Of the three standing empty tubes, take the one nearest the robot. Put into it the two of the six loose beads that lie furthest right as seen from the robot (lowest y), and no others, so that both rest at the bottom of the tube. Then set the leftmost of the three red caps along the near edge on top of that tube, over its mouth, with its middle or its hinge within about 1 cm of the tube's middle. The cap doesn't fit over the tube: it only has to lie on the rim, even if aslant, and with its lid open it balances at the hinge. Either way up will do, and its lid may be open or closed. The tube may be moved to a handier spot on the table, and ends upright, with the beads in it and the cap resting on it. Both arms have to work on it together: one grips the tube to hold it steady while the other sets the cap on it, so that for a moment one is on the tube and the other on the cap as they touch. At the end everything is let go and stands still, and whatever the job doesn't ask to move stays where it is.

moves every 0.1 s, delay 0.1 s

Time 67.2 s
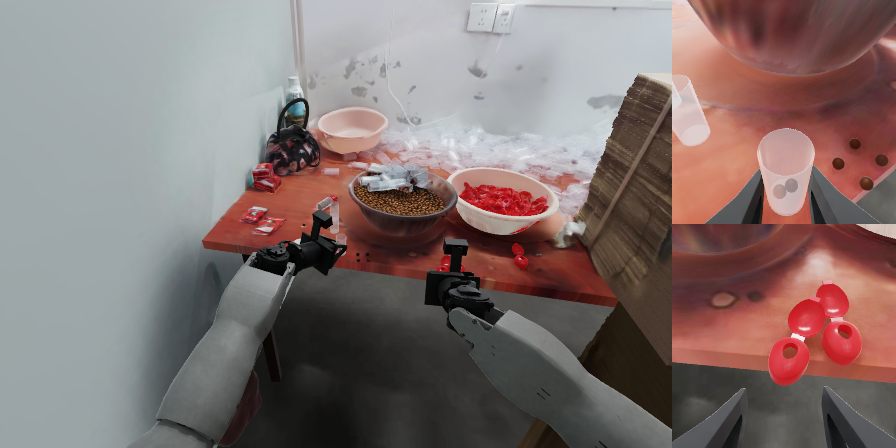C536 R560637387513550586599499486046e618635258 L502636415567532567570501429027e443635273 E500536

R498504507
R494511505
R500507507e484508499
R502503509e480509499
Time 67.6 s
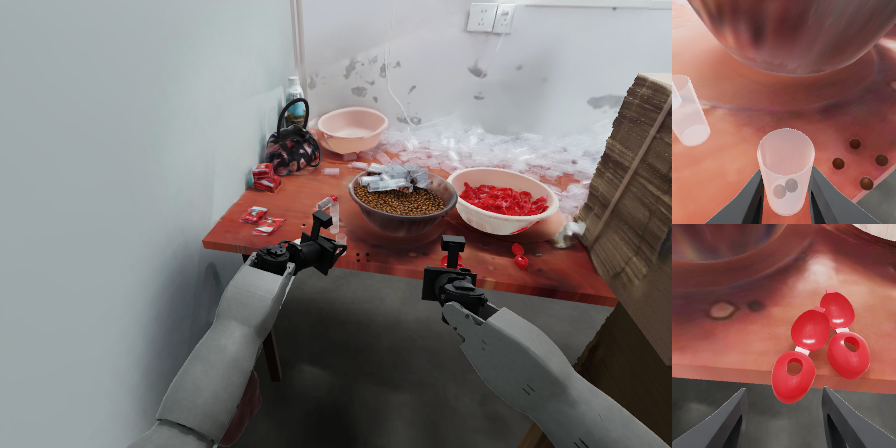C536 R560638390514550586599499485046e612638257 L502636415567532567570501429027e443635273 E500536

R500502508
R495507505
R499504506e486505500
R502501507e484506500
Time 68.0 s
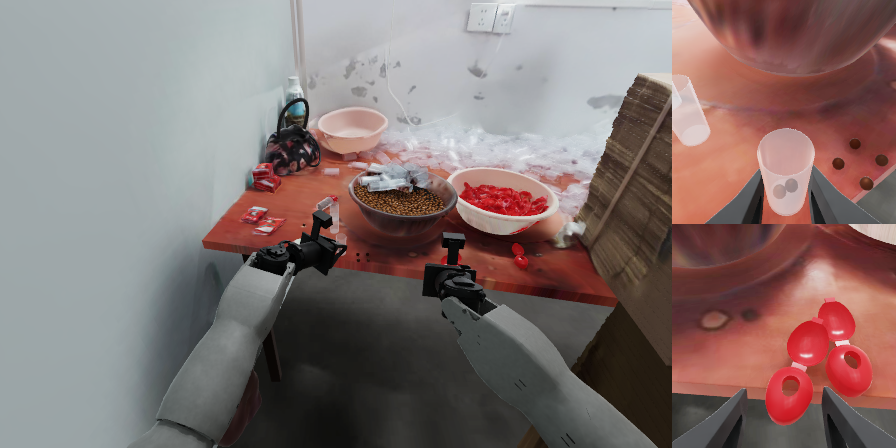C536 R561639393514550586599499485046e607640257 L502636415567532567570501429027e443635273 E500536

R499501507
R497504505
R500502504
R501499502e493502500
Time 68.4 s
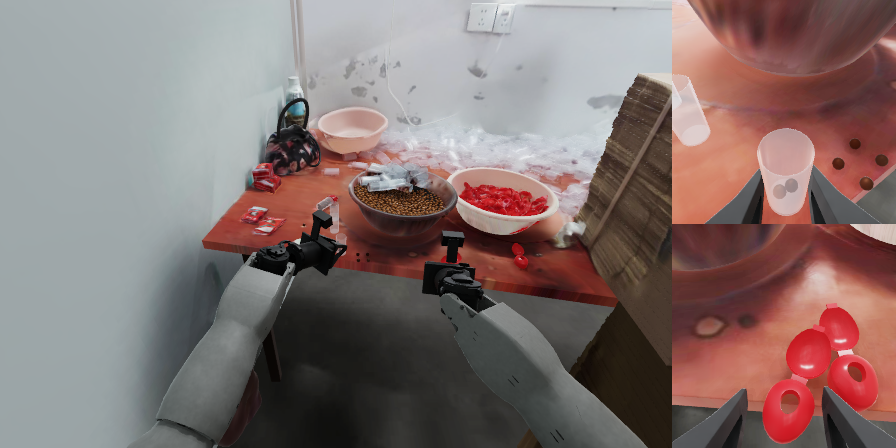C536 R561639395514550586599499484046e604642258 L502636415567532567570501429027e443635273 E500536

R500497502e493502500
hold
R499502499
hold
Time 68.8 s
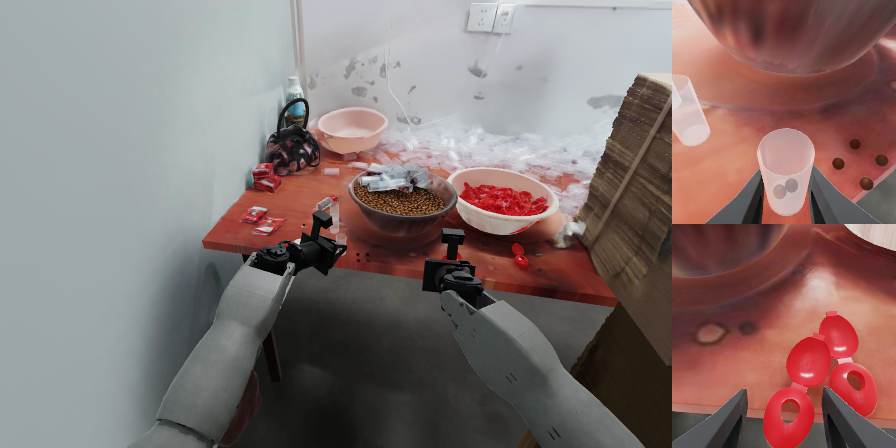C536 R561638396514549586599500484046e602642258 L502636415567532567570501429027e443635273 E500536

hold
hold
hold
hold
R500500500500501500475
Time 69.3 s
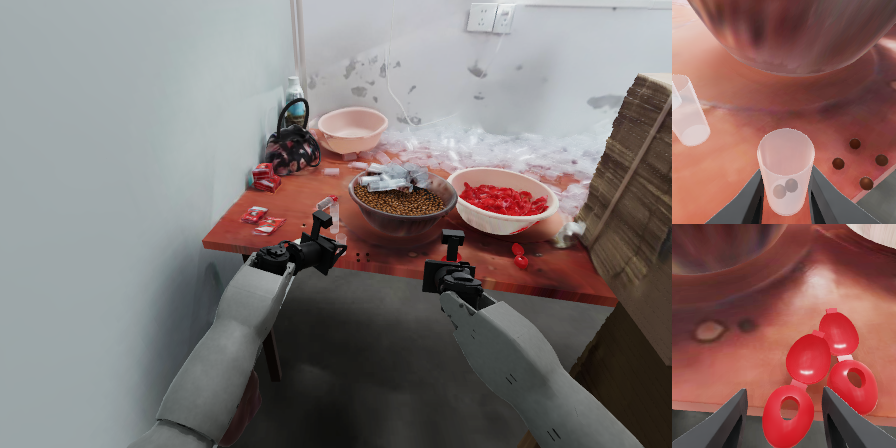C536 R561639396514550586599499484046e602642258 L502636415567532567570501429027e443635273 E500536

R500500500500501500476
R499500500500500500487
R500500500500500500494e490505497
R501500500500500500494e488506497
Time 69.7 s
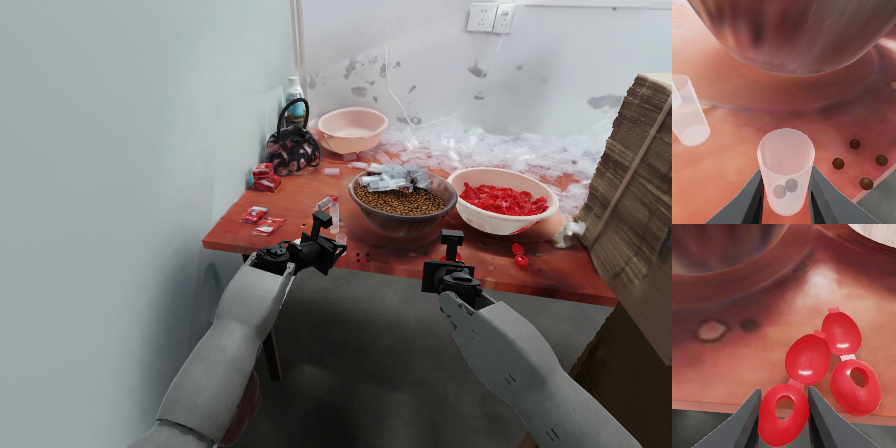C536 R561639396514549586599499484028e601642257 L502636415567532567570501429027e443635273 E500536

R498502499499500501494
R496496498499500500504
R500488497
R494479496500497500500
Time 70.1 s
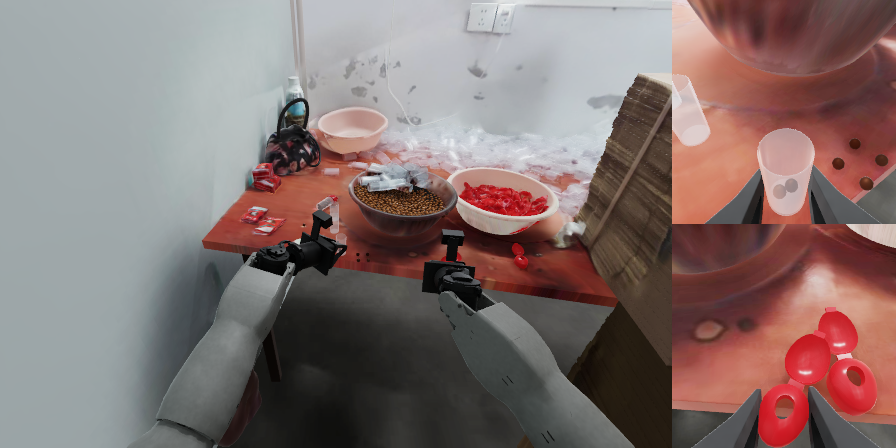C536 R561639396515550585599499484028e599643257 L502636415567532567570501429027e443635273 E500536

R489471497500494500500e490501504
R476466505499486499500e499493515
R463466511498479499500
R452467514498473499500
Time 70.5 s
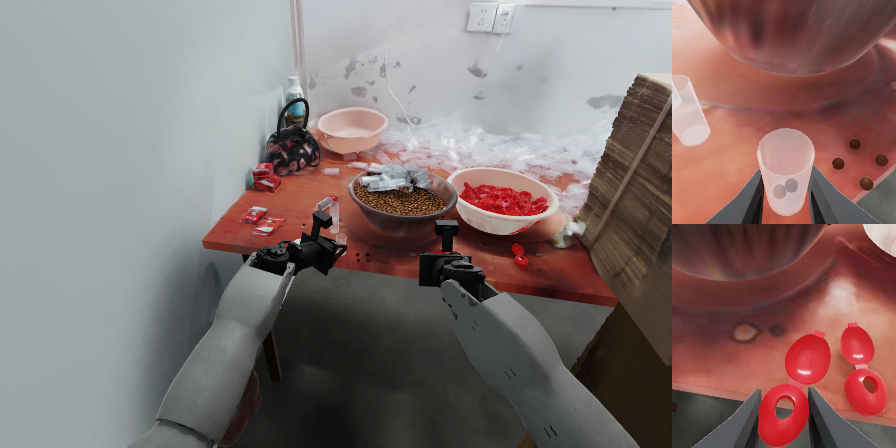C536 R552631395502553585600498498028e599642260 L502636415567532567570501429027e443635273 E500536

R460468516498475498500
R469475515498476497500e537454541
R473479514498475497500e543446541
R472483512497472497500e541441541
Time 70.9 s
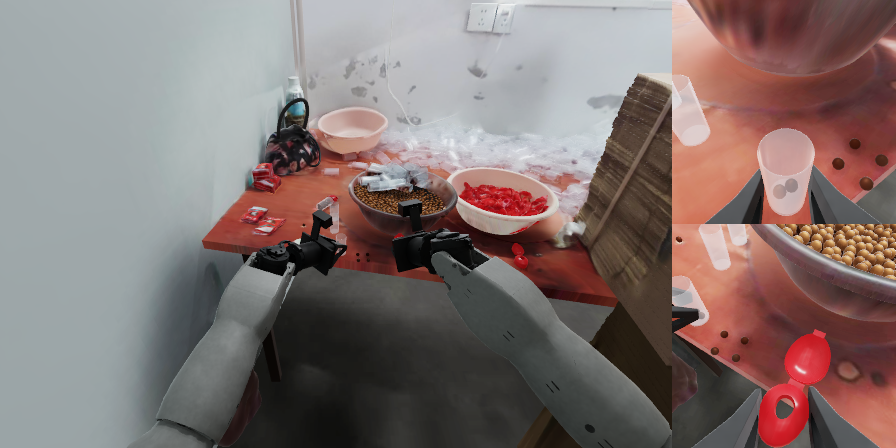C536 R532624397473558577594498535028e607630273 L502636415567532567570501429027e443635273 E500536

R471482514497470497500e532435544
R465480514497468497500e523431547
R459479514497465497500e514428550
R463481515497467497500e506430548
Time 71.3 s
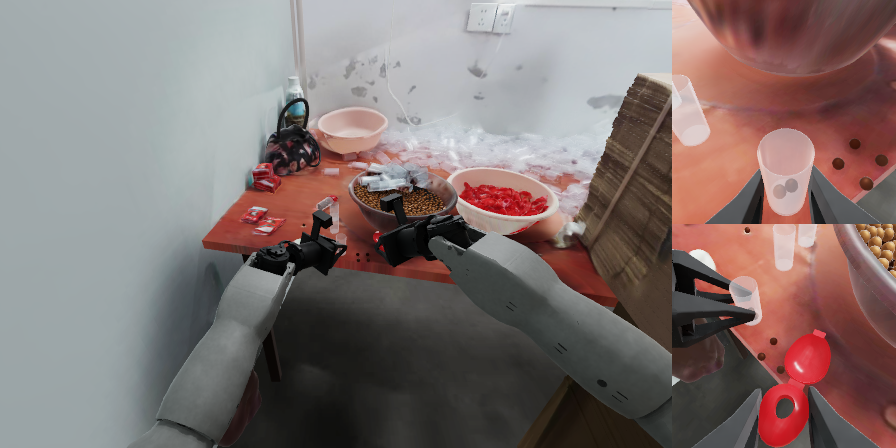C536 R523623399454562564581499559028e616615284 L502636415567532567570501429027e443635273 E500536

R465483516497469497500e499433546
R467486519498474497500e490442542
R470488523499479497500e483451538
R472490526501484498500e476461534
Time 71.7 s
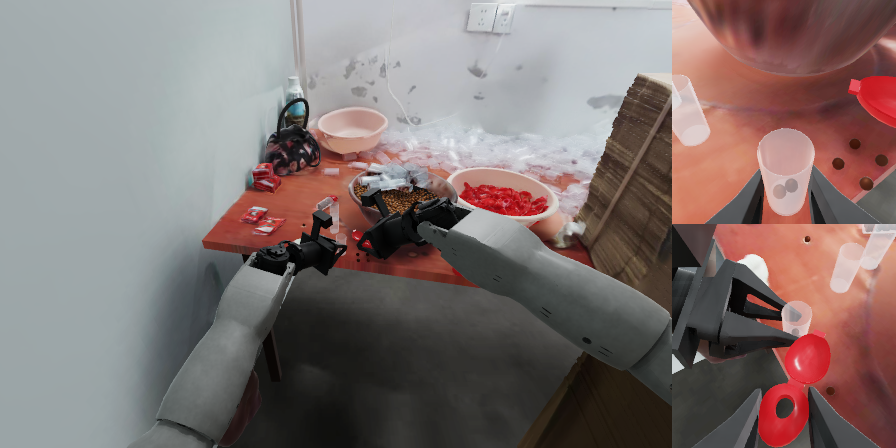C536 R513623401441564548564501577028e615601294 L502636415567532567570501429027e443635273 E500536

R469491525501487499500e471471529
R473491519502492500500
R479493513502496500500
R487497505
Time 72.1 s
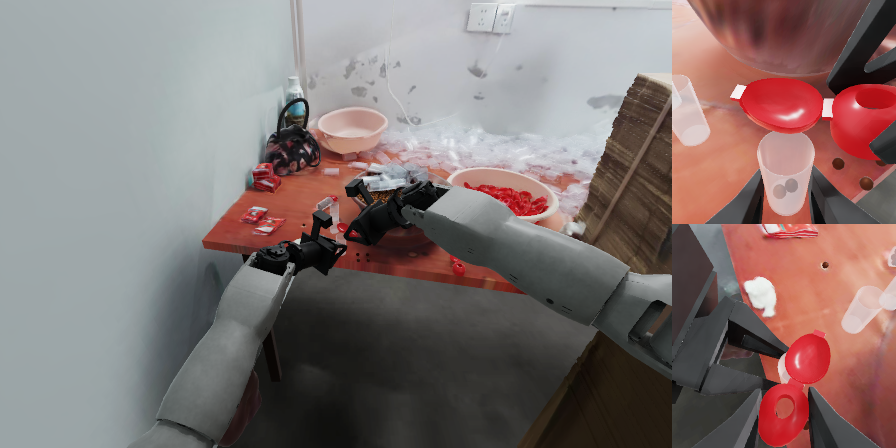C536 R504622410435565540552500585028e608592303 L502636415567532567570501429027e443635273 E500536

R495499502
R497497500
R497497500
R497497500
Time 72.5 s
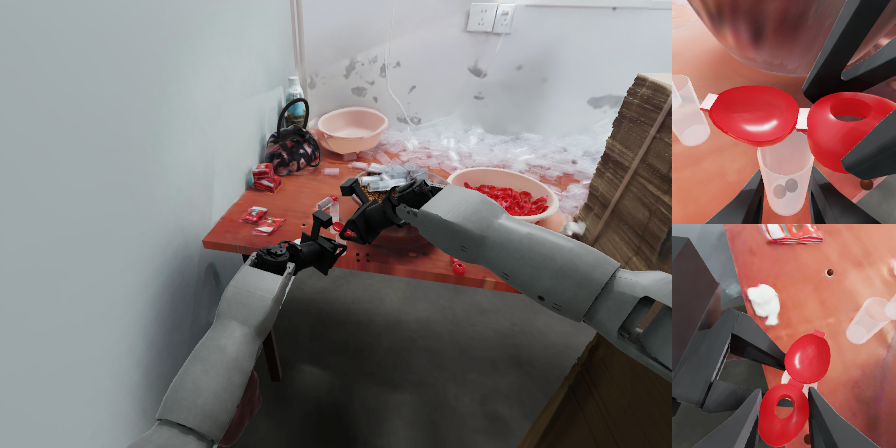C536 R503622410435565539551500586028e606591304 L502636415567532567570501429027e443635273 E500536

R497497500
R498498499
R499498500
hold
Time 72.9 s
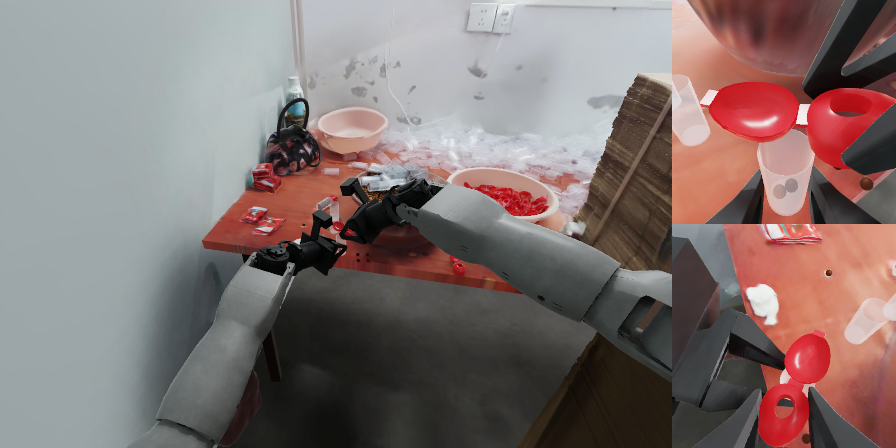C536 R503622410435565539551499586028e606591304 L502636415567532567570501429027e443635273 E500536

hold
hold
R498502500
R497504501
R497506501
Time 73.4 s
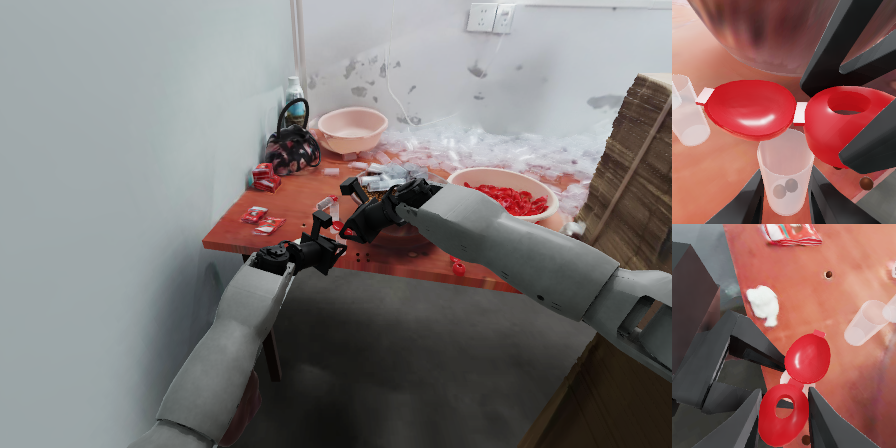C536 R503622411435565539551499586028e605591304 L502636415567532567570501429027e443635273 E500536

R497507500
R498507500
R498506500
R499505501e501496501
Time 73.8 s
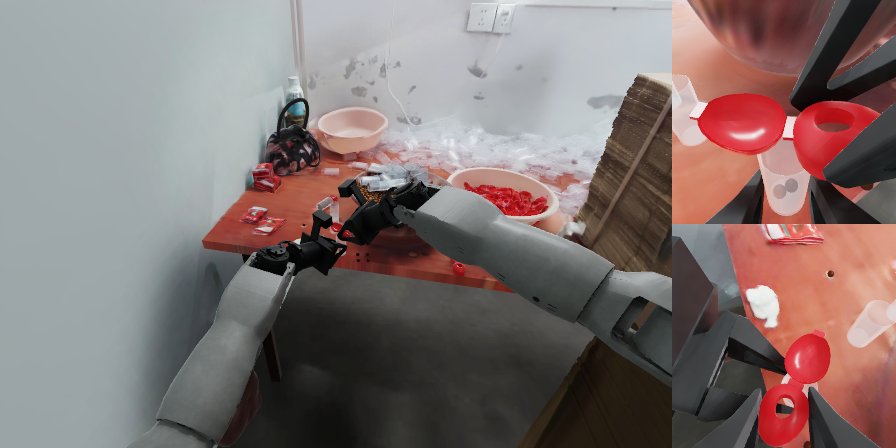C536 R502623411435565539551500586028e604592304 L502636415567532567570501429027e443635273 E500536

R500505500e502495502
R501504501
R501503501
R501503501
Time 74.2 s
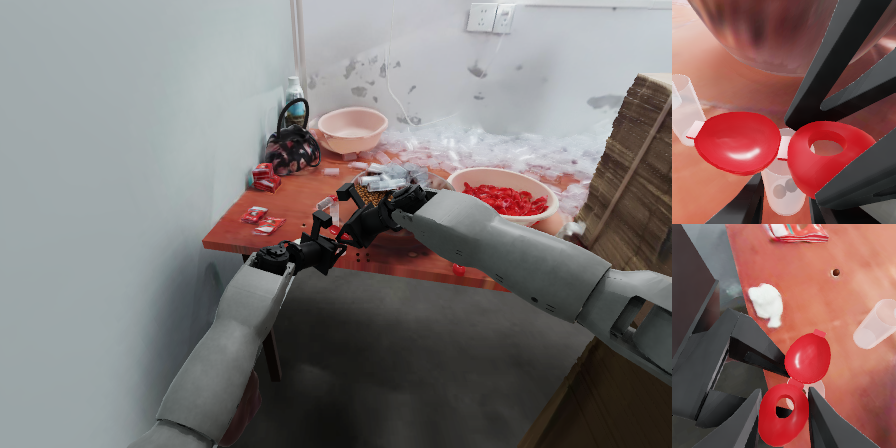C536 R501625411434564539550500586028e604591305 L502636415567532567570501429027e443635273 E500536

R502503501
R502502501
R502502500
R502502500
R501502500
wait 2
R501498501
R502496501
R502497500
R503499500
